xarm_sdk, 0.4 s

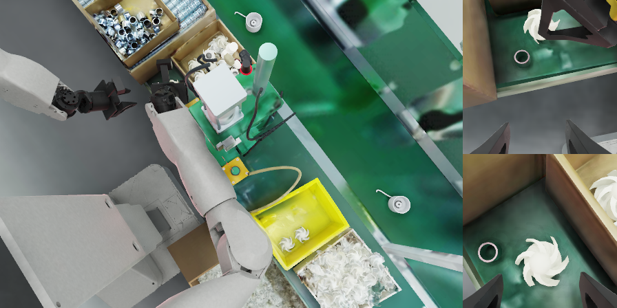R 428 300 54, 25 44 -86, 86 -51 -1, 61. L 299 346 72, 67 -13 -73, -18 -98 0, 45. Camera 397 -85 1117, 6 9 -99, 82 -58 -1
right.set_servo_cartesian([428.4, 300.5, 54.4, -179.6, -30.4, 59.4])
right.set_gripper_position(577)
left.set_servo_cartesian([298.7, 346.3, 72.0, -179.9, -43.3, -10.7])
left.set_gripper_position(423)

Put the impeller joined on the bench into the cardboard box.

right.set_servo_cartesian([377.9, 206.6, 106.0, -179.6, -32.7, 60.3])
right.set_gripper_position(583)
left.set_servo_cartesian([309.2, 342.9, 73.3, -180.0, -42.3, -9.3])
left.set_gripper_position(592)
